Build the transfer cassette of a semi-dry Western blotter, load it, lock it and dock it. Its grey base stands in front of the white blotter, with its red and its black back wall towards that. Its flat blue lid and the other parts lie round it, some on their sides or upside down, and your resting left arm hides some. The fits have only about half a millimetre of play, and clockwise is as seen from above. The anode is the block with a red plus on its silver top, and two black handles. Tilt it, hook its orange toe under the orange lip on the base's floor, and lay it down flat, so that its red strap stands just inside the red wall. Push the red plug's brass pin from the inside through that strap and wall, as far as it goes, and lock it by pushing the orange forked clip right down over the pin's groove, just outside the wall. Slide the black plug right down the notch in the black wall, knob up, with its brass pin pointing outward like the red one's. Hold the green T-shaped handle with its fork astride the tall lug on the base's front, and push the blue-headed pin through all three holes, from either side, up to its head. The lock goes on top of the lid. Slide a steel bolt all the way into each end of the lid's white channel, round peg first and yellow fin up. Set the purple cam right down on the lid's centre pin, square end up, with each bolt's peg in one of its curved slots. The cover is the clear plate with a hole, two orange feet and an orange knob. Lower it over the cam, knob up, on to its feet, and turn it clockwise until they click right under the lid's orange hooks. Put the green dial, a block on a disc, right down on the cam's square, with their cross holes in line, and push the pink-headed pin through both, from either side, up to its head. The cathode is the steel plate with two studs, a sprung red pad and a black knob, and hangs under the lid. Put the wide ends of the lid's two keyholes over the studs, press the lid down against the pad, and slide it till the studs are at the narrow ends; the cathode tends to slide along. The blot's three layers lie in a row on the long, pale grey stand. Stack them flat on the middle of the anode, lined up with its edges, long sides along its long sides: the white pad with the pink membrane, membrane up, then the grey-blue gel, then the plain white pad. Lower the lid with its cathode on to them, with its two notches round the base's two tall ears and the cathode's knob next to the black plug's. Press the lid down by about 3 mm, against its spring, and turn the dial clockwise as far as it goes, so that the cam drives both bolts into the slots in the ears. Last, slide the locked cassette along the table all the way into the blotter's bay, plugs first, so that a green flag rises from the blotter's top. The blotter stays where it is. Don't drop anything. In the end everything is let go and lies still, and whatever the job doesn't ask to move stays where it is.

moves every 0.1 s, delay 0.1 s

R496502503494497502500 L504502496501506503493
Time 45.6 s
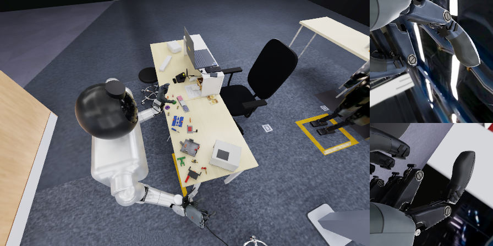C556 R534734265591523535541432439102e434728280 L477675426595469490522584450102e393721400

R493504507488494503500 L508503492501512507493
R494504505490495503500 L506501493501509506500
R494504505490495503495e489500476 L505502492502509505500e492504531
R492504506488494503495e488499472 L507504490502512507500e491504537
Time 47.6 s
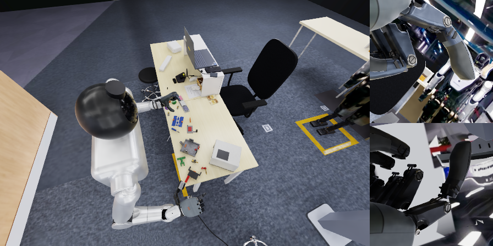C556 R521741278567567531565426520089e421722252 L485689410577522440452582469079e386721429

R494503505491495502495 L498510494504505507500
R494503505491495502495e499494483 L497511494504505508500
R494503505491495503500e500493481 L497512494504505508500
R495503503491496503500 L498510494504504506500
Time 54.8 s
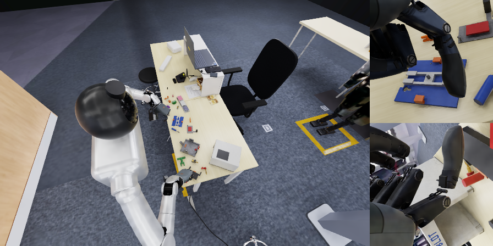C556 R500753298541581458530532590063e474703225 L452740416484596478405491530049e376704460

R513497509506502498500
R512497510506502498500
R512497509505503498500
R508498507504502499500
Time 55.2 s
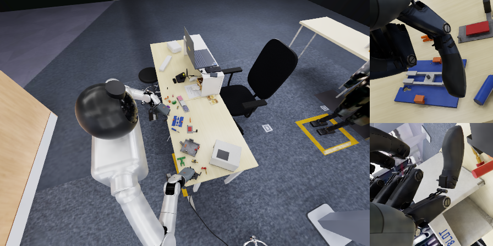C556 R504751301542582462534524591063e475704226 L452740416484596478405491530049e376704460

R508501507504501499500
R510503508505502498500
R511503509505503498500
R511504510505502498500
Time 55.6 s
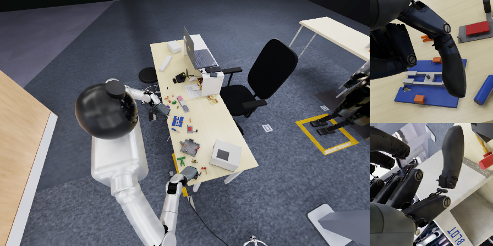C556 R508752304543584466537518591063e475705227 L452740416484596478405491530049e376704460

R511504510506502498500
R508503507504502499500
R508504506504502499500
R509506508505502499500
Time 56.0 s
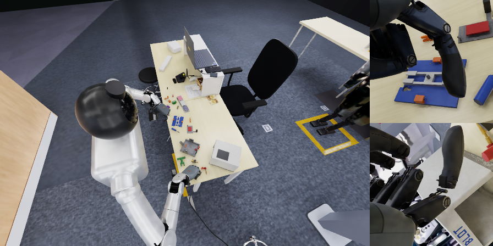C556 R512753307544585471539511591063e475707229 L452740416484596478405491530049e376704460

R510507508505502498500
R510506509505502498500
R509506508504502499500
R508505508504502499500
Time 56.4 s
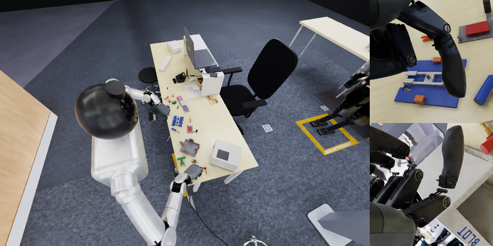C556 R516756310545586475542504591063e475709232 L452740416484596478405491530049e376704460

R507506506504502499500
R505507505503501499500e505500504
R504508504e505500504
R506505503501501499500
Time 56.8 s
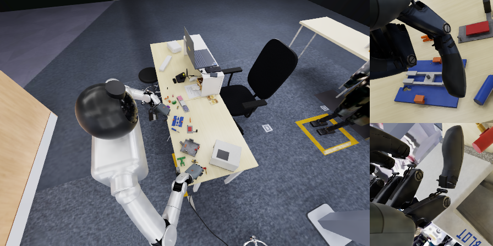C556 R518759312545587478544500590063e475710234 L452740416484596478405491530049e376704460

R504505503502501499500
R503505503
R502505503501500499500
R502504503502500499500
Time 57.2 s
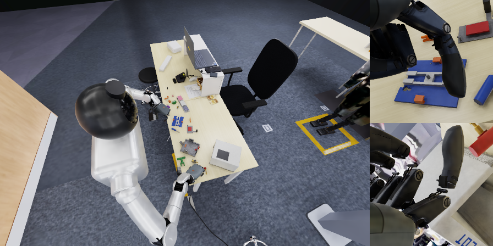C556 R520761312546586479545498589063e475711235 L452740416484596478405491530049e376704460

R501505503
R500505502
R499505502
R498505501e504498501
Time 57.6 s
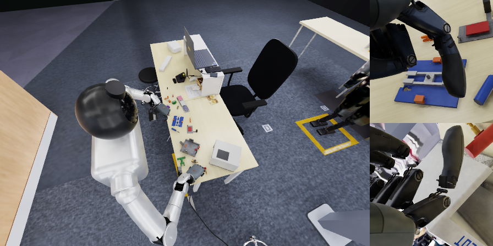C556 R521763313547586480545496589063e475711236 L452740416484596478405491530049e376704460

R498505501e504498501
R503503499
R502504499
R500505500
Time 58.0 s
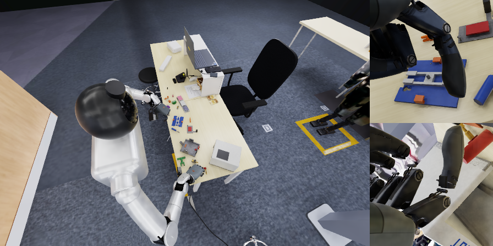C556 R520765313546586480545496589063e476711236 L452740416484596478405491530049e376704460

R499505501
R499505502
R498504502
R498502501
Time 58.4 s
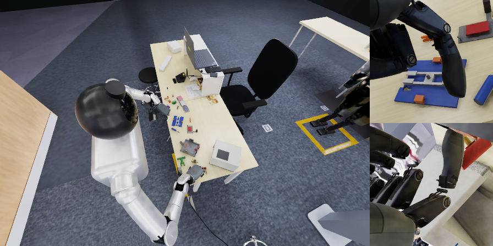C556 R521766313546586480545496589063e476711237 L452740416484596478405491530049e376704460

hold
hold
hold
R499501501500500500460
R500500501500500500460
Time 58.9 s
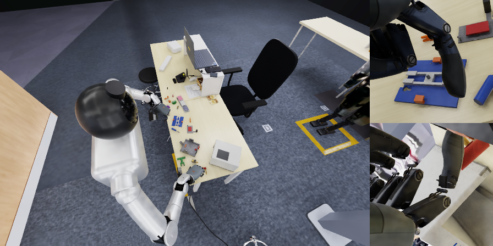C556 R520766313546586480545496589052e476712237 L452740416484596478405491530049e376704460

R500500501500500500464
R500500500500500500463
R500500500500500500463
hold
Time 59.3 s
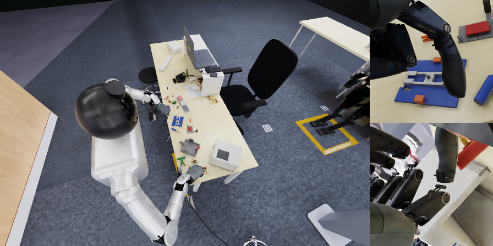C556 R520766313546586481545496589042e476712237 L452740416484596478405491530049e376704460

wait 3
R498492501
R497484502
R498480502
R499479502
R501487501
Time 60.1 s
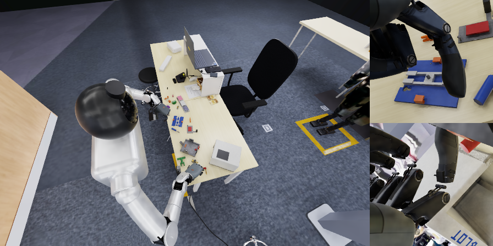C556 R518761314546587480545497589042e476711236 L452740416484596478405491530049e376704460

R502495500
R502499498
R502499499
R502499499
R502499499
R501499499
hold
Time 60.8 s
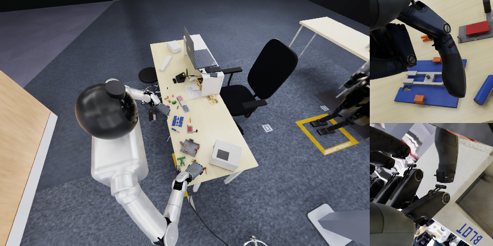C556 R519759314546586480545496589042e477710235 L452740416484596478405491530048e376704460

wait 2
R498497505502501505490 L504497497501503496500
R495494509503501511490 L508493494502507492500
R494492512504501512490 L509492494502508491500
R495492513504501511490 L510492495502508491500
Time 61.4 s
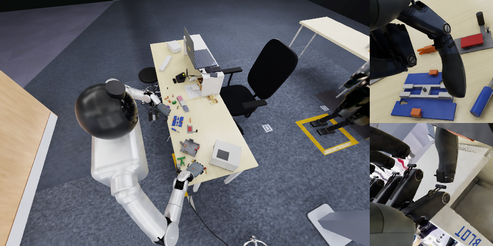C556 R517757316537591482547499588042e477710236 L454739414490597480407497536048e378704461

R494493513504500511490 L510492494502508490500
R494493512504500511490 L510492494502508491500
R494493512503501512490 L509492494502508492496
R494492513504501512490 L510492495502508491500
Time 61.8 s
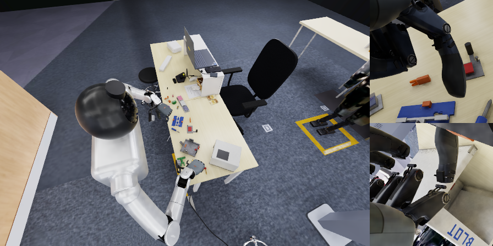C556 R515755320520597486548503588042e479711239 L458736412500599484412508547048e381703462

R494492513504500511490 L508493495502507492500
R494493512503500511490 L509493495502507492500
R494493513504501512490 L510492494502508491500
R494493512504501511490 L509493495503507491500
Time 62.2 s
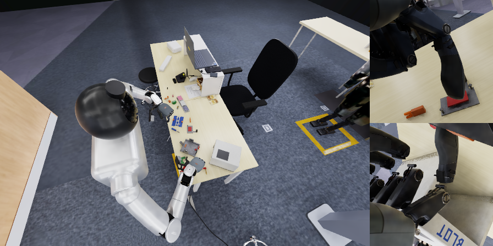C556 R513752325502600491549507587042e480712242 L461732409511598486420517557045e385702464

R494494512504501512490 L509493495503507491500
R494493512504501513490 L509493494502508491500
R494493512503501511490 L509493495502508492500
R494494512503501511490 L509493495502507493495
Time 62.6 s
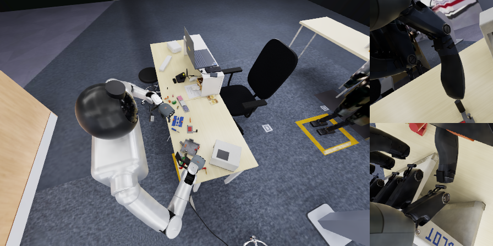C556 R510749329484599496549511587042e481714246 L465729407522597488429525566045e388702465

R493494513504500512490 L510493495502507492495
R494493512504501511490 L510494494502507492500
R494493512504501511490 L510493494502507492500
R494494512504501512490 L510492493502508491500
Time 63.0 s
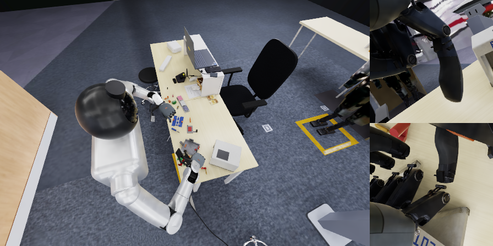C556 R508746333468595501548515586042e481715250 L469726405532594488440530574040e392702465

R494494512503501512490 L510492494502508491500
R494493512503501512490e497507516 L510493494502508491500
R493492513504500512490e496507516 L510493494502508491500
R491494513504500512490 L509493494502507492500
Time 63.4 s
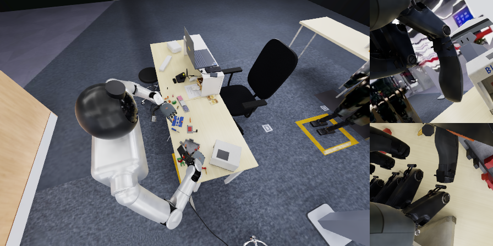C556 R506744337452588506547520586042e481717255 L473723402543590487454534582040e396701465

R492495512504501512490 L509493494502507492500e514493505
R493494512504501513490 L509493494502508492500e515491507
R493495512503501512490 L510493497502507492500
R493494512504501511490 L510493496502507491495
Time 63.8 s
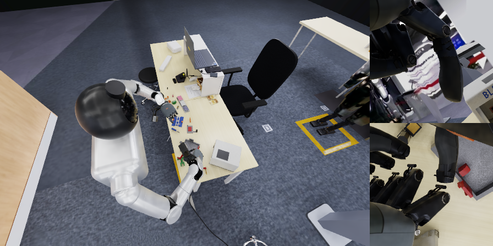C556 R503741342437577511544523587042e480718260 L476720400551584484467537587040e402699466

R493493512504501512490 L510492493502508491495
R493494511503500512490 L510492493502508492500e518488506
R493494512504500512490 L510493494502507492500e519485508
R493493513504501512490e504498506 L510493497504507491500
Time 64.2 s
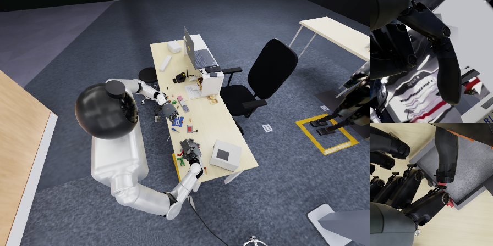C556 R500739346425564516541527587042e480719265 L480717397559578479482538591034e407697467

R493493512503501511490e505497504 L509493496503507492500
R495494509503501511490 L510493494502508492500
R494494510504501512490 L511492494502508491500e519486504
R493494512503501512490 L510492494502508491500e520483505
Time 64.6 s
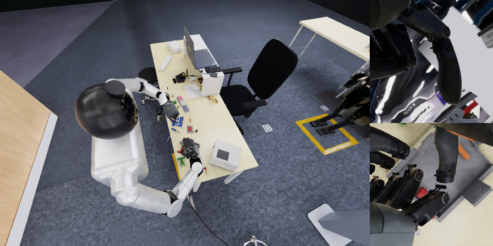C556 R498736350415549520538529588042e480719267 L484714395566571475497536593034e413695468

R493494512503501512490 L511492496503508490500
R493494512504501512490e505497504 L511492495503508490500
R493494511504501512490e507496501 L510492493502508491500e518488500
R496494509503500511490 L506496496501504495500e513486503
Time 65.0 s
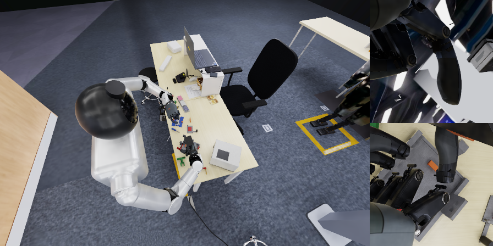C556 R495733355408532524534531589043e480719270 L488711393572562469513532594034e419690468

R495494510503501512490 L503498500
R492494512503500511490
R492494512504500512490e503498504
R492494512504501513490e505497502
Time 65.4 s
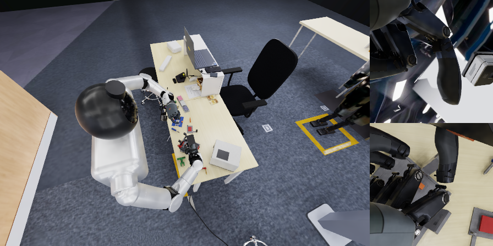C556 R493730359405514526529532590043e481719272 L489710392573560468515531594034e422687469

R495495509503501510490
R495495509503501511490 Le502495502
R492493512504501513490 Le503495502
R492494511503501512490e501499505
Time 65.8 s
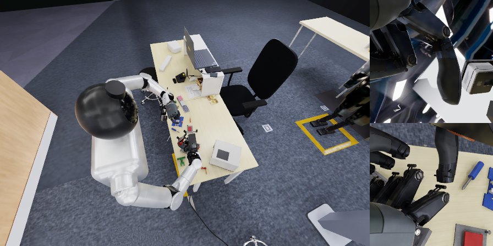C556 R491727363404496528526532591043e481718274 L489710392573560468515531594034e422686469

R492495511503501511490e503498504
R495496508503500509490
R495495508503500509490
R494495508502500508490
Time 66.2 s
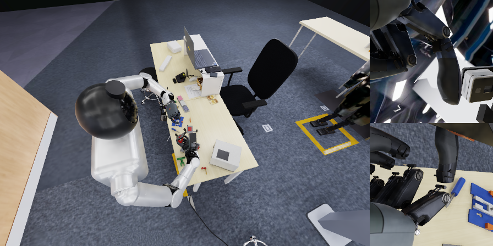C556 R488725367406480529522532592043e481718276 L489710392573560468515531594034e422686469

R494497508502500507490
R494497507502500507490e502499503
R494496507502500507490e503498502
R498497505501501505490
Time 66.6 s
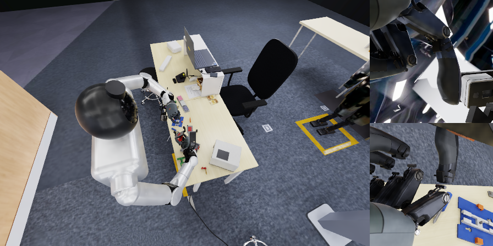C556 R486723370409469529519532593043e480719278 L489710392573560468515531594034e422686469

R498498504502501505490
R495498504502500505490
R496498504501500504490
R497498504501500504490
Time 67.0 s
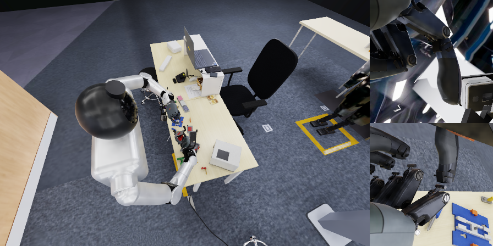C556 R486722371412463529518532593043e480719279 L489710392573560468515531594034e422686469

R497498504501500504490e503498501
R496499503501500503490e503498501
R498499502501500502490
R499499502501500503490
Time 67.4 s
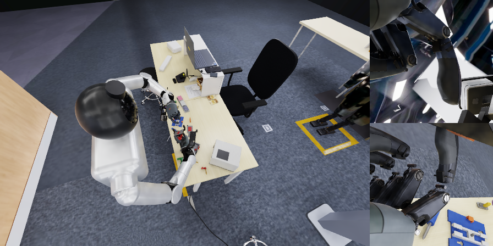C556 R485722372414458529517531594043e480719280 L489710392573560468515531594034e422686469

R497498503501500503490
R496498504501500503490
R496498504501500503490
R497499503501500503490
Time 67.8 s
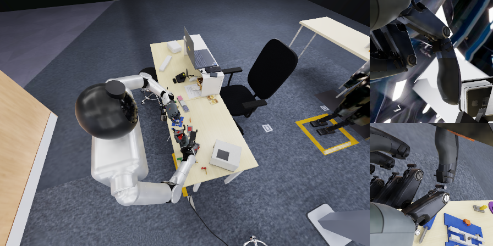C556 R484721373416455529516531594043e480719281 L489710392573560468515531594034e422686469

R497499503501500503490
R497499503501500504490
R497498503502500504490
R497499502
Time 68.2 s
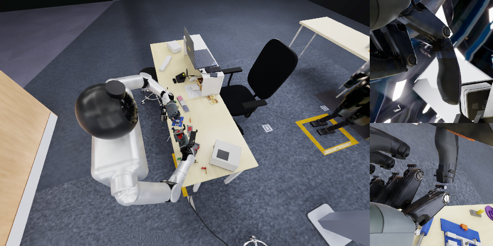C556 R484720374418451529515531594043e479719282 L489710392573560468515531594034e422686469

R498499502
hold
hold
hold
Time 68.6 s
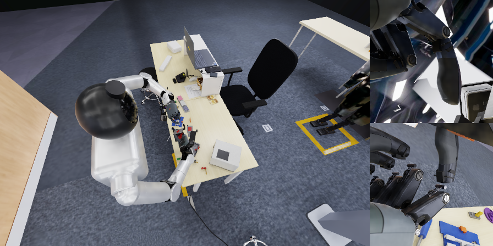C556 R484720375419450529515530594043e478719282 L489710392573560468515531594034e422686469

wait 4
L503500496
L506499493
L507498491500500501500
L506499492
L505500493
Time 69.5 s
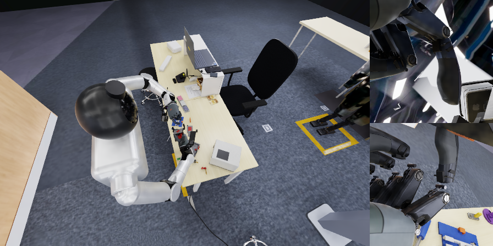C556 R483720375419449528514530594043e478719282 L491710390573561469515531594034e425686468

L505500493
L505500494
L505500494
L504500494
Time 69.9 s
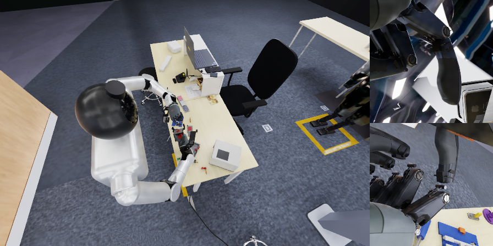C556 R483720375419449528514530594043e478719282 L493710388573561469515531594034e427687466

L502500496
L502502497
L503503497
L503502497
